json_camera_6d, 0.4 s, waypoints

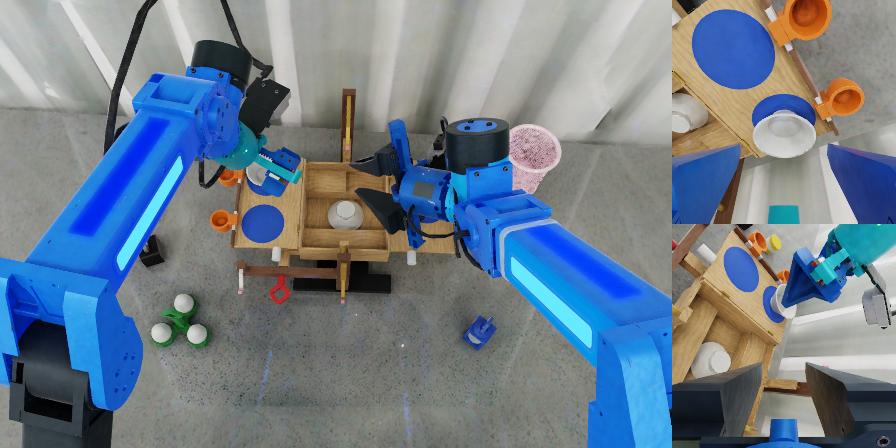R 31 -60 710, -71 -21 67, -21 -85 -49, 38. L -108 -84 766, 19 12 97, -85 -47 23, 70. Camera 802, 1 -42 -91
{"right": {"position": [0.031, -0.060, 0.710], "rotation": [-0.674, 0.484, -0.558, -0.206, -0.849, -0.487], "gripper": 0.038}, "left": {"position": [-0.108, -0.084, 0.766], "rotation": [-0.482, 0.876, -0.012, -0.854, -0.467, 0.228], "gripper": 0.070}}

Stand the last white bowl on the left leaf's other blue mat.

{"right": {"position": [0.025, -0.049, 0.736], "rotation": [-0.827, -0.052, -0.560, 0.109, -0.992, -0.070], "gripper": 0.039}, "left": {"position": [-0.109, -0.094, 0.736], "rotation": [-0.485, 0.874, -0.016, -0.853, -0.469, 0.230], "gripper": 0.070}}
